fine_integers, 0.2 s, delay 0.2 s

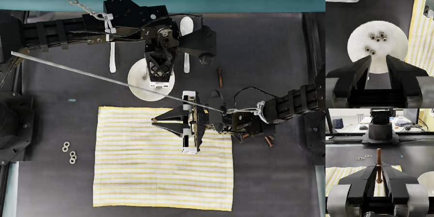R 1 26 106, -1 100 2, 100 1 -1, 4. L 140 25 107, -2 3 -100, -100 1 2, 22. Camera -162 6 797, 27 1 -96, 2 -100 -1
65,2554,10570,-11917,-11928,-12066,435,13970,2504,10731,-22096,22222,489,2172

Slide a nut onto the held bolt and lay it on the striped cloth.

58,2556,10569,-11922,-11936,-12059,0,15148,2295,7137,-21638,22836,241,2200
